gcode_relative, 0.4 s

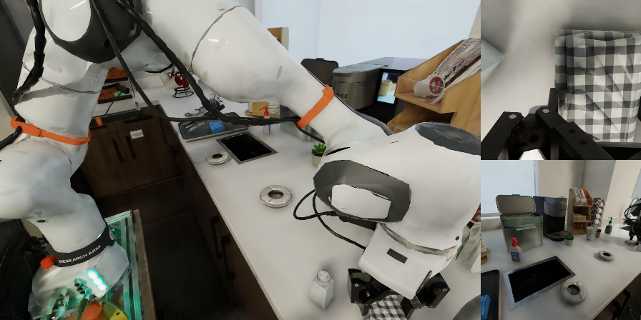R 498 -431 21, 0 2 -100, 84 -53 -1, 66. Camera 202 -547 484, 34 80 -49, 90 -43 -9

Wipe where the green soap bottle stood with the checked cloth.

G91 G1 X-23.7 Y-4.0 Z7.9 A0.0 B0.0 C0.0 S26.6
